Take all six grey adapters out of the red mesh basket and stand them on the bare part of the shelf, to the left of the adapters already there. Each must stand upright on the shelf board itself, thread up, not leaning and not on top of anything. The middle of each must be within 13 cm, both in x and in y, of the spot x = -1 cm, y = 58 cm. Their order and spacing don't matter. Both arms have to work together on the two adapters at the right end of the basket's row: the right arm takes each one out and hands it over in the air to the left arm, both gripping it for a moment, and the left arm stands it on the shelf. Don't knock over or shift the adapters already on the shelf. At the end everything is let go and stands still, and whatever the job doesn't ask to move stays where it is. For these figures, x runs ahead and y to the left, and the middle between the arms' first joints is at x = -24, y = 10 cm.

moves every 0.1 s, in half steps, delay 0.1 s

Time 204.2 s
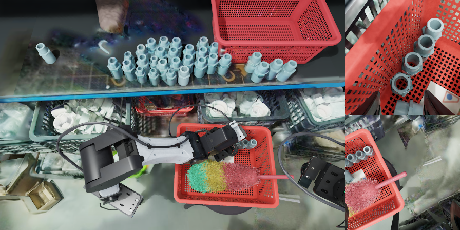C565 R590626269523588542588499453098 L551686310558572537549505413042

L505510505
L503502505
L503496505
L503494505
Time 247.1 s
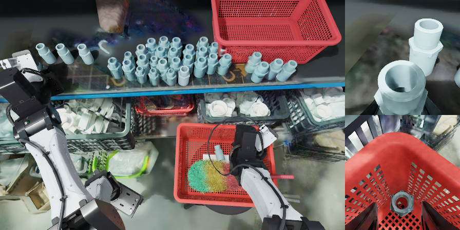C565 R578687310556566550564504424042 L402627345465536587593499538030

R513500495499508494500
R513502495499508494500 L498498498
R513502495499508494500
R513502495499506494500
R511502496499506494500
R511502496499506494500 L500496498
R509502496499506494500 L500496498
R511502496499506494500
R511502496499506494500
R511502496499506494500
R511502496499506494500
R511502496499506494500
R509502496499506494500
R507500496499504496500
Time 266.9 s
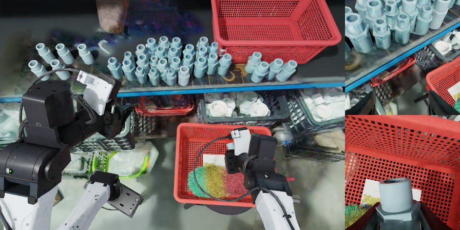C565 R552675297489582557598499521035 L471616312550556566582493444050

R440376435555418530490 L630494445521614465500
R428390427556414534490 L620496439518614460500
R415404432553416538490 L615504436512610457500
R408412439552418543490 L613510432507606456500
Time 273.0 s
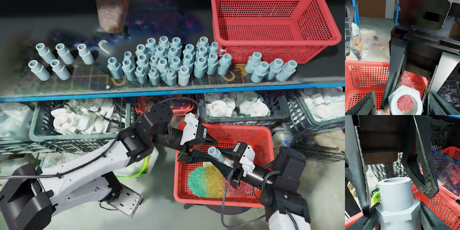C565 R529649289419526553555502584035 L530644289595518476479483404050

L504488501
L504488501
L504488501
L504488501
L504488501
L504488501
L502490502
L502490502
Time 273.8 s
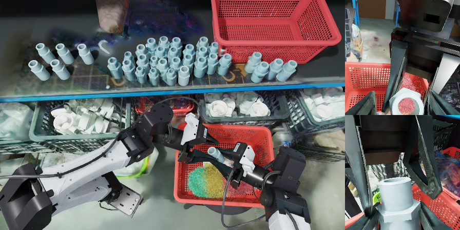C565 R529649288418525552554502584035 L531643289595518476479484404050

L500492502
L500492502
L500494502
L500494502
L500494500
L500494502
L500494500
L500494500
L498494498
L493496495
L493496495
L491496494
L491496494
L491498494
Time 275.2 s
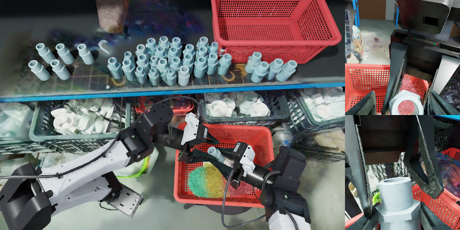C565 R529649288418525552554502584035 L531642289596517476479485403050

L493502495500500500460
L493504495500498502460
L493504495500500502467
L494504499500498502476
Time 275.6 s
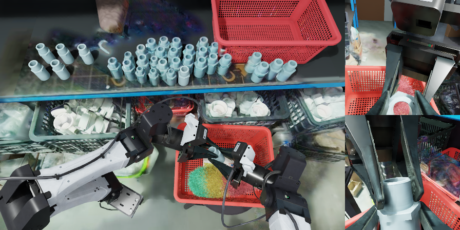C565 R529649289419525552554502584035 L531641288595517475478485404024

L494504499500498502476
L494504499500498502476
L494506499
L494506499
L494504499
L494504499
L494504499
L494506499
R500502500500500500516 L494504499
R500502500498500500516 L494504499
R509500496498500498515 L494504499
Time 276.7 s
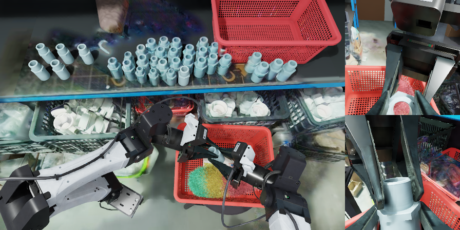C565 R529649289419525552554502584049 L530642288596517476479485403024

R518500490 L494504499
R533496483497504496500 L484498501
R546498474495508497500 L476494503
R554494466491514494500 L457486509500496502490
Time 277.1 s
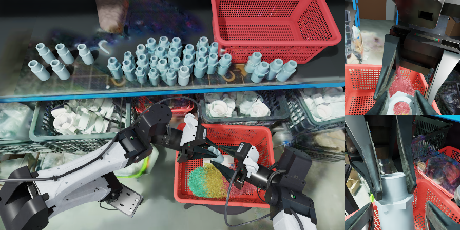C565 R532647288421527554556500583050 L530641288596517477480485403024

R559490461488520492500 L443478512500496502490
R563486461483526489500 L424468518503488505490
R567484460478532484500 L415458522504484509490
R570482461472540481500 L404450530506470517490
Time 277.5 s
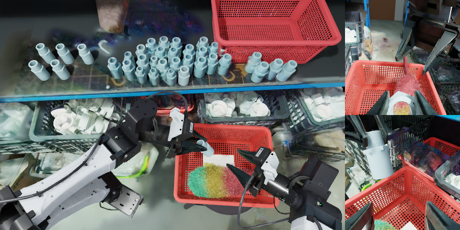C565 R544644284430534563567499574050 L521637293597518486488488401024

R572482463467544480500 L399450533503458524490
R572486465464548483500 L401460536498448531490
R573488469460552486500 L404474542493438534490
R566494474460550492500 L406484548487432537490
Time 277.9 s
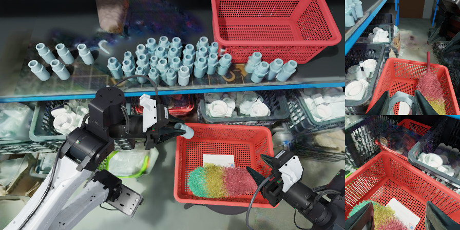C565 R556639280451548573582496558050 L505622300596524513514496401024

R560494475460550494500 L404490550485426536490
R553498479465546497500 L398494551482422532490
R549498480467542499500 L392494551483420528490
R542502483474534501500 L384494550482416522490
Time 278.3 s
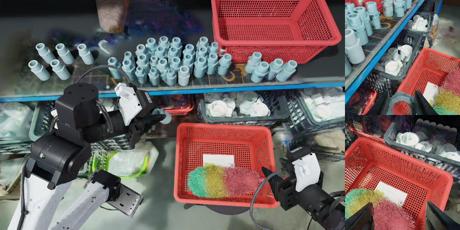C565 R565635278471562573592497539050 L491615307581537545549500413024

R534504487478530502500 L381490547481414518490
R528508488480524504500 L377490546480414512490
R525506491482522504500 L375492546482412510490
R519504494488516502500 L370496545483412506490
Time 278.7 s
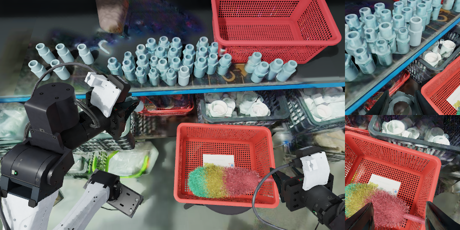C565 R570634276482569570596499526050 L471609315548545575584502446024

R513506495493510504500 L372498541482412504490
R507508496495508503500 L370494541484412501490
R505506497495506503500 L372490542485414499490
R506506499496504503500 L376490552483414497490
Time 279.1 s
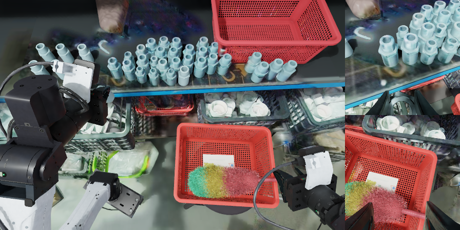C565 R571634276484571569597499524050 L455607320517550585598501480024

R504504499 L379490557481416498490
R504504499 L405492573474426495490
R504504499 L421498581468434492490
R504504499 L450510584467450490490
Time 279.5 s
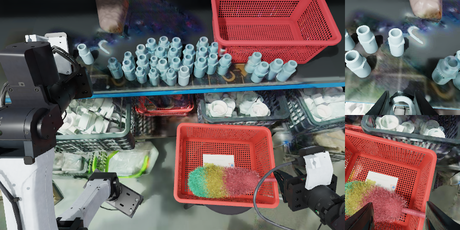C565 R571634276484571569597499523050 L439604331485559579598501518024

R502504500 L467526576467460488490
R504504499 L477548546476472493490
R504504499 L483548518491482498490
R504504499 L485546499500488500490
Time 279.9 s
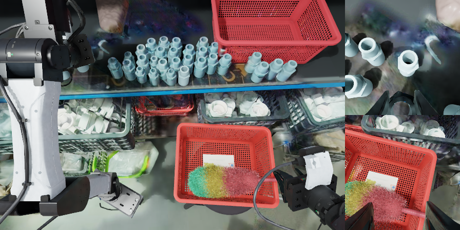C565 R571634276484571569597499523050 L435609345476572565594501534024

R504504499 L488538500506492501490
R504504499 L489518508510492500490
R502504500 L492510510510494500490
L492506512508494500490
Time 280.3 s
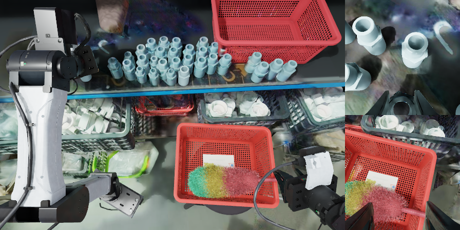C565 R571635275484571568597500523050 L434616344474573563594502535024

L491510508506494501490
L491510506506494501490
L493510506506494501490
L493504504506494501490
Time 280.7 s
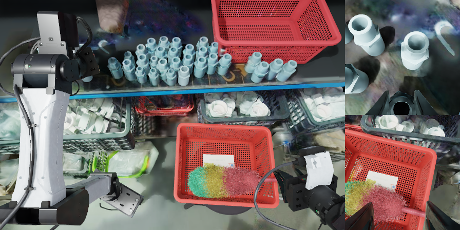C565 R571635275484571568597500522050 L434618344474573564593502536024

L493502504504494499490
L493502504
L493502504
L495502503
L495502503
L495502503
L495502503
L495502503
L495502503
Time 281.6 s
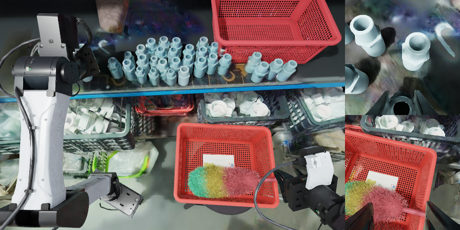C565 R571635275484571568598500522050 L434618345474572564593501537024

L495502503
L496502503
hold
hold
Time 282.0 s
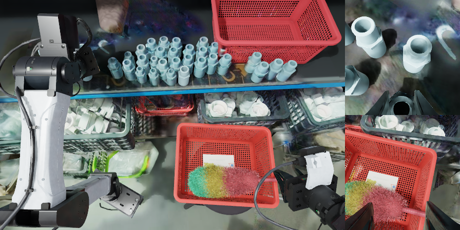C565 R571635275484571568598500522050 L434618345473571565592501538024

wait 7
L500506498
L500510498
L500510498
L499510496
L500510498496502501522
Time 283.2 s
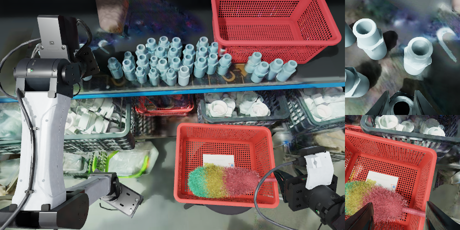C565 R571635275484571568598500522050 L433618345472570566592500538024

L501508496496502501522
L503498493496502501519
L504484491
L507466486
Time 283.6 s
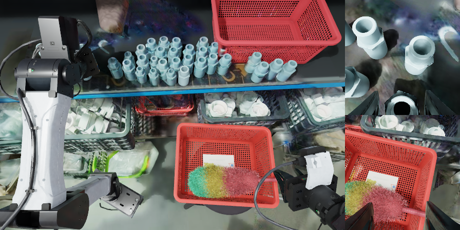C565 R571635275484571568598500522050 L433619345472570565592501539044

L511452482
L512440471502502502500
L516438460503502504500
L522436449505502505500
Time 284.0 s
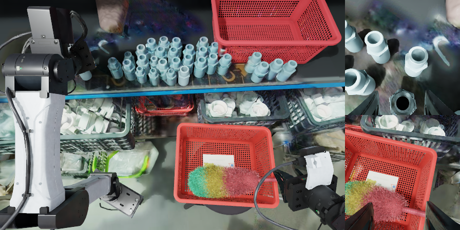C565 R571635275484571568598500522050 L434610344472568568592500539044

L523432440507500507500
L518442439508498509500
L514448438510496508500
L507460443507496507500
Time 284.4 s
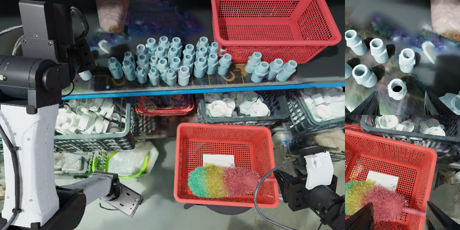C565 R571635275484571568598500522050 L438599338471562573593500537044

L502468451507496507500
L497494466503494505500
L495518476
L495524487
